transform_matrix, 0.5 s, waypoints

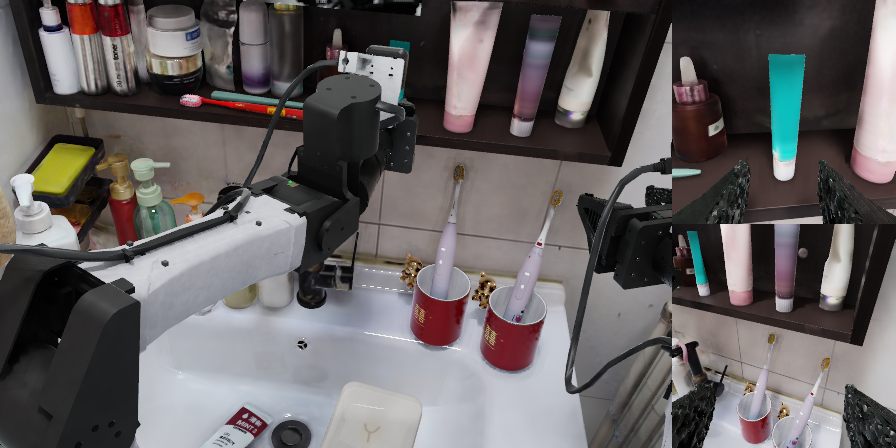R 294 -200 382, 92 38 -9, 38 -92 1, 72. L 430 44 395, 99 -12 2, -12 -99 1, 41. Camera -252 0 717, 80 11 -59, 16 -99 3
right matrix: 0.078 0.380 0.922 0.294 0.040 -0.925 0.378 -0.200 0.996 0.007 -0.087 0.382; gripper: 0.072
left matrix: -0.022 -0.117 0.993 0.430 0.009 -0.993 -0.116 0.044 1.000 0.006 0.023 0.395; gripper: 0.041

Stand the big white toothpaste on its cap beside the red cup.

right matrix: 0.078 0.380 0.922 0.294 0.039 -0.925 0.378 -0.199 0.996 0.007 -0.087 0.382
left matrix: -0.019 -0.136 0.991 0.416 0.008 -0.991 -0.136 0.039 1.000 0.005 0.020 0.391; gripper: 0.042
